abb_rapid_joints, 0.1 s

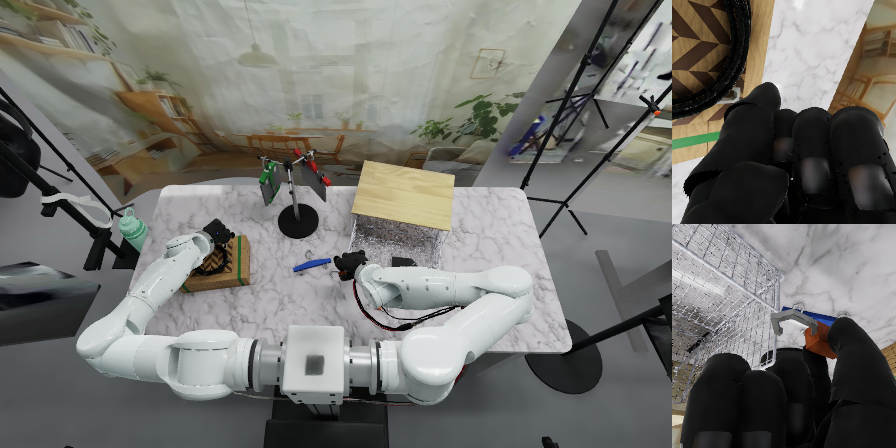R joints -14 -35 -24 -127 -8 43 0, 355 -48 163, -12 58 -81, -99 -8 9, 12, tips 7 -131 190, 20 -143 182, 11 -119 113, 15 -111 103, 21 -115 96. L joints 69 -20 -50 -93 78 -20 -5, 491 400 134, 15 34 -93, 91 -42 -1, 0, tips -7 155 189, -11 145 191, -11 118 119, -7 115 105, 2 117 92. Camera -141 -50 1289, 52 2 -85, 2 -100 -1
T_ROB_R: MoveAbsJ [-14.4,-35.3,-24.1,-126.7,-8.2,43.2,-0.2], vmax, fine, tool0;
T_ROB_R: g_MoveTo 12.4;
T_ROB_R: Set_thumb [7.0,-130.9,190.0];
T_ROB_R: Set_index [19.9,-142.9,181.9];
T_ROB_R: Set_middle [10.5,-119.1,113.4];
T_ROB_R: Set_ring [14.7,-111.2,103.0];
T_ROB_R: Set_little [20.9,-114.8,96.2];
T_ROB_L: MoveAbsJ [69.3,-19.6,-49.9,-93.0,78.1,-19.7,-5.3], vmax, fine, tool0;
T_ROB_L: g_MoveTo 0.0;
T_ROB_L: Set_thumb [-6.5,154.7,189.1];
T_ROB_L: Set_index [-11.2,144.7,191.0];
T_ROB_L: Set_middle [-11.2,118.1,119.0];
T_ROB_L: Set_ring [-7.2,114.5,105.3];
T_ROB_L: Set_little [1.9,117.3,92.1];

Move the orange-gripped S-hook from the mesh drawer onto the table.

T_ROB_R: MoveAbsJ [-19.9,-41.2,-22.0,-123.5,-11.1,45.9,0.0], vmax, fine, tool0;
T_ROB_R: g_MoveTo 0.0;
T_ROB_R: Set_thumb [6.6,-130.6,190.2];
T_ROB_R: Set_middle [10.6,-119.1,113.5];
T_ROB_L: MoveAbsJ [69.2,-19.1,-50.3,-93.5,77.9,-19.8,-5.5], vmax, fine, tool0;
T_ROB_L: Set_middle [-11.2,118.1,118.9];
